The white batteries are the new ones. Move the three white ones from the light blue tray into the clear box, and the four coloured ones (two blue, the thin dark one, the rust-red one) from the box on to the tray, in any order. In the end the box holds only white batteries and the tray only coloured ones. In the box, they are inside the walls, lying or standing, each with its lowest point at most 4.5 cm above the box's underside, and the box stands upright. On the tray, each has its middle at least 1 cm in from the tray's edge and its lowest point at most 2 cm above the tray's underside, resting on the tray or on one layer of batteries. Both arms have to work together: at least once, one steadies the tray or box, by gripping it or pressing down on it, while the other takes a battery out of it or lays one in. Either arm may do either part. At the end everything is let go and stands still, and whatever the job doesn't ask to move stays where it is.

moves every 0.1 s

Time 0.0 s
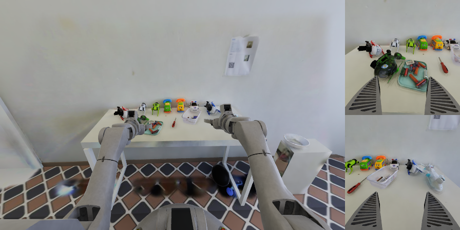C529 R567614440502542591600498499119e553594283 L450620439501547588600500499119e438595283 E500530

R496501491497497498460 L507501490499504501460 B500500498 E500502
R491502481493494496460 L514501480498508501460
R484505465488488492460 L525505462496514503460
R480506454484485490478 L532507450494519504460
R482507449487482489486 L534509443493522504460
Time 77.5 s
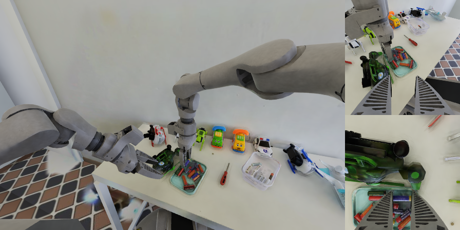C528 R518640382501600501553498585049e563526330 L487613346562575524537500407060e385550260 E500530

R500500500500500500511
R500500500500500500507
hold
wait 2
R500493500
R500486499
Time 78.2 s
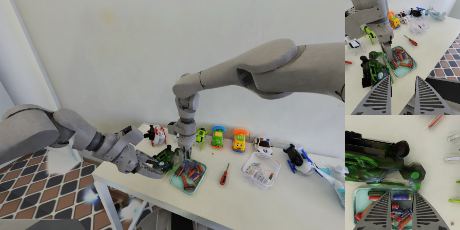C528 R518640382501600501553498585057e563525330 L487613346562575524537500407060e385550260 E500530

R501472499
R500461499
R510454498500501501500
R520453495500502501500e524454495
R539466493500504501500e539457492
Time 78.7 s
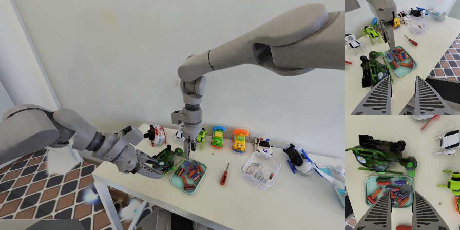C528 R525623379501600500554499584057e571512329 L487613346562575524537500407060e385550260 E500530

R552477495502505501500
R563488491501507501500
R567493488501507501500
R568496487500507501500
R567496488500506501500
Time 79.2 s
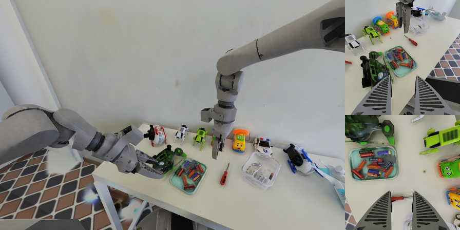C528 R558620374502600501562498578057e598503320 L487613346562575524537500407060e385550260 E500530

R566496488501506501500
R566496487501506501500e545492466
R566496487501506502500e541494465
R563494489501506502500
R562495489501507502500
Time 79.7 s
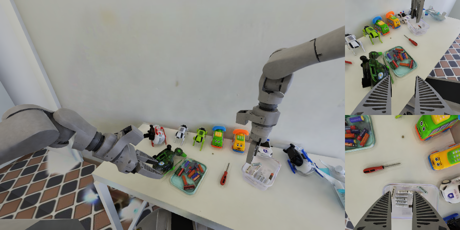C528 R593620367502600500569498572057e618501305 L487613346562575524537500407060e385550260 E500530

R563496489501507501500
R551503491501505501500
R538510495502504502500
R520514498501502502500
R507515500
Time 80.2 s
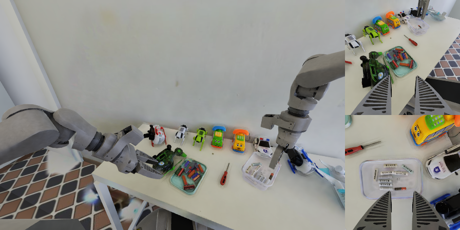C528 R614625364501600501574499567057e627504295 L487613346562575524537500407060e385550260 E500530

R500510500e502511500
R500504500e502508499
hold
hold
hold
hold
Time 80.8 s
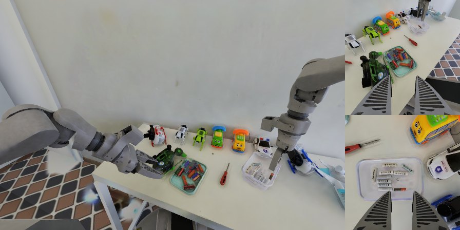C528 R614627364501600501574499567057e628507295 L487613346562575524537500407060e385550260 E500530

R499503500500500500493
R499507500500500500493
R500510500
R499510501501499500500
R498510501
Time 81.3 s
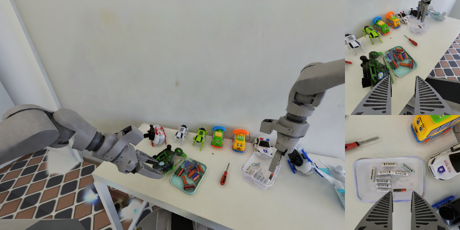C528 R615630363501600501574498568049e628508295 L487613346562575524537500407060e385550260 E500530

R498510501
R498510501500499501500
R498510501
R499510501
R500510502500498500500
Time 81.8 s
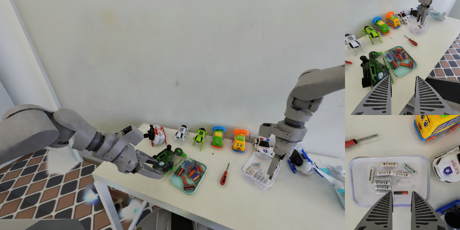C528 R614635363500600501573499569049e628511296 L487613346562575524537500407060e385550260 E500530

R500510503
R500510502
R500509501
R500508502
R498504501
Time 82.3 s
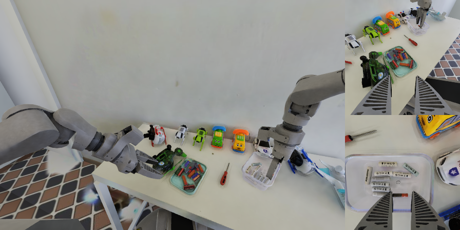C528 R614639363501600500572499570049e627513297 L487613346562575524537500407060e385550260 E500530

R497501500
R495500498
R496500498
R497500500
R498502502
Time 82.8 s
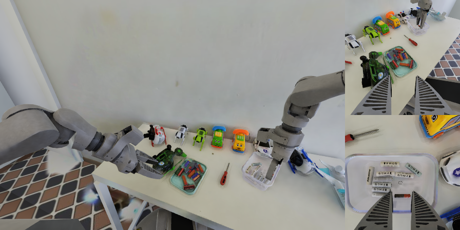C528 R613640362501600501571499570049e628513297 L487613346562575524537500407060e385550260 E500530

R499503502e501506499
R499505501e502507499
R502506498
R502506499
R502503501
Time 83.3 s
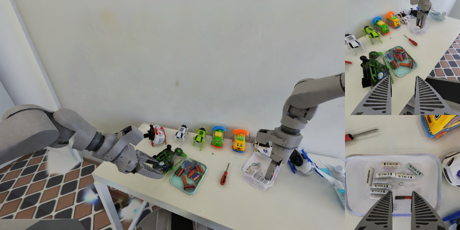C528 R612642362500600500572500570049e628515297 L487613346562575524537500407060e385550260 E500530

R502501502
R501500503
R501500502
R500500502
R500500502
R500500502
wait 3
R500500500500500499485
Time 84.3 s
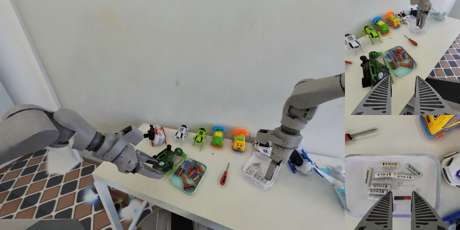C528 R613642363501600501572499570045e628515297 L487613346562575524537500407060e385550260 E500530

R500500500500500500485
R500500498500500500494
R500500499500500500494
R500500500500500500494
R500500499500500500504
hold
R500493499
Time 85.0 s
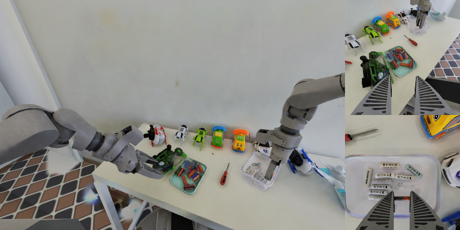C528 R612642362501600501571499570041e628515297 L487613346562575524537500407060e385550260 E500530

R501486500
R501472500
R501461500
R494451501501498500500
R488446501501496500500
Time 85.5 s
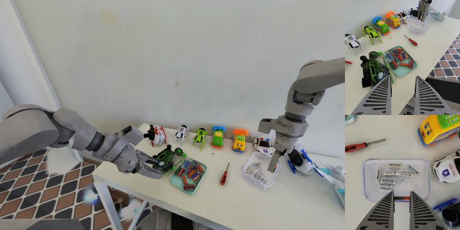C528 R611628362500600501571499571041e629508294 L487613346562575524537500407060e385550260 E500530

R466463501501484499500
R448482500501473499500
R434495497500467500500e487490516
R432497498500467500500e484494521
R431503493499467500500
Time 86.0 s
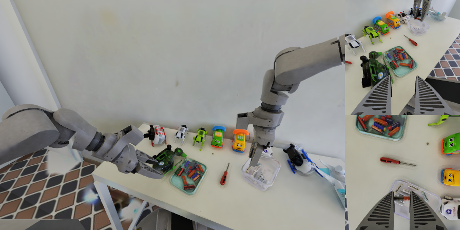C528 R583618361501600502530498595041e622500300 L487613346562575524537500407060e385550260 E500530

R431504492499467500500
R430503493499467500500
R431503493499467499500
R431504493499467499500
R432504492499467499500e465505528
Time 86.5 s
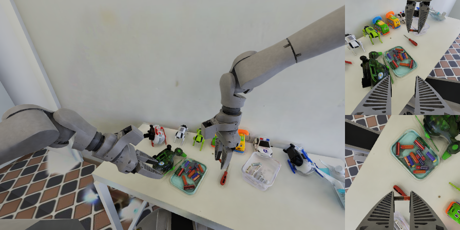C528 R549618359500600502473498596041e606496313 L487613346562575524537500407060e385550260 E500530

R432504492499467500500e463509527
R433506490498468500500
R432505492499467499500
R432506493499467499500
R444514493499470500500e462519518
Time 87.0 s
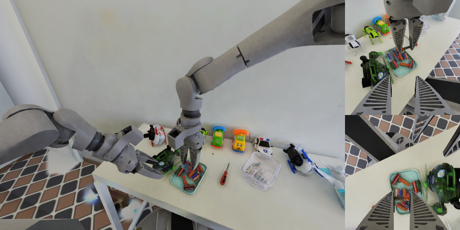C528 R516620357500600502425498566041e586500324 L487613346562575524537500407060e385550260 E500530

R457521493499474500500e470524514
R472530492499486500500
R480534494499496500500
R489535497
R496536499
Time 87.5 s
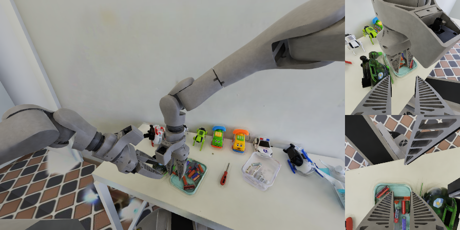C528 R504634355499600501415499553041e576510329 L487613346562575524537500407060e385550260 E500530

R500528499
R500520499
R500510500
R501504500
hold
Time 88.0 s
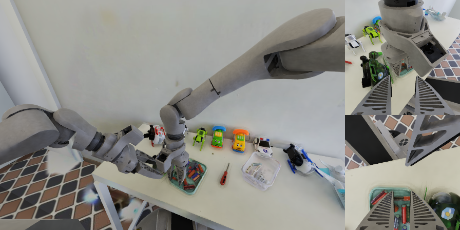C528 R504640355499600501415499553041e574515329 L487613346562575524537500407060e385550260 E500530

hold
hold
hold
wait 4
R500500500500500500514
R500500500500500500509
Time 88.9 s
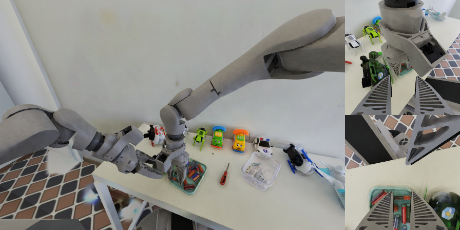C528 R504641355499600501415499553044e574515329 L487613346562575524537500407060e385550260 E500530

R500500500500500500505
hold
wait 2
R500493500
R500485500
R499470500
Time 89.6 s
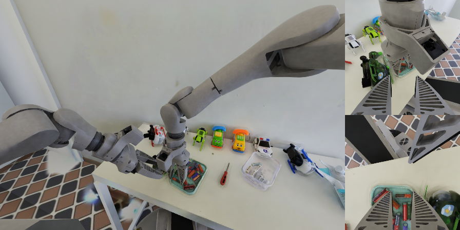C528 R505638355500600501415499553050e575513329 L487613346562575524537500407060e385550260 E500530

R497458500
R497454501
R497454500
R498464500
R498473500
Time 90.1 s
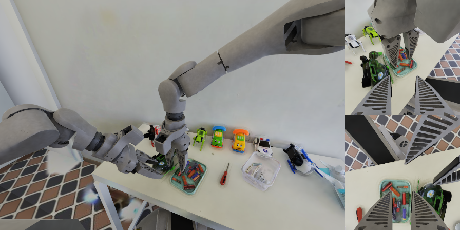C528 R505620356500600501415499553050e578503327 L487613346562575524537500407060e385550260 E500530

R497485498
R497493498
R497496497
R497496497
R497496497
R497497497
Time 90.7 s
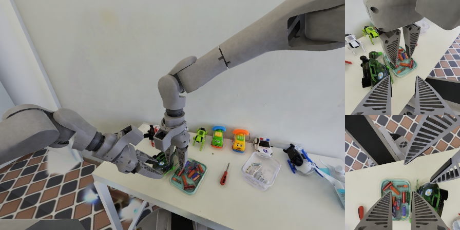C528 R505617356500600501415499553050e578501326 L487613346562575524537500407060e385550260 E500530

R498498498
R499498499
hold
hold
hold
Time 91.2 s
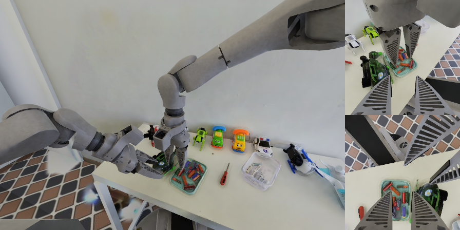C528 R504617355500600501415499553050e578501326 L487613346562575524537500407060e385550260 E500530

hold
hold
hold
hold
hold
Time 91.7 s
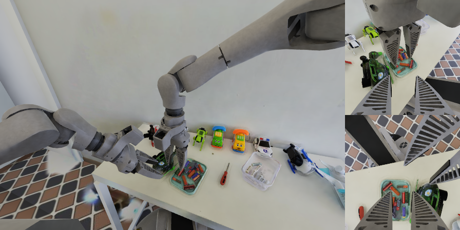C528 R504617355500600501415499553050e578501326 L487613346562575524537500407060e385550260 E500530

hold
hold
hold
hold
hold
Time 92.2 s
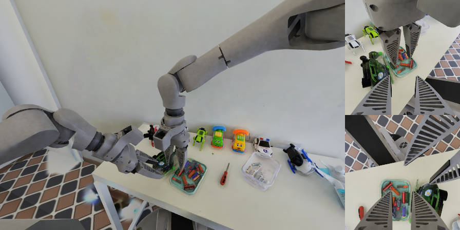C528 R504617355500600501415499553050e578501326 L487613346562575524537500407060e385550260 E500530

done
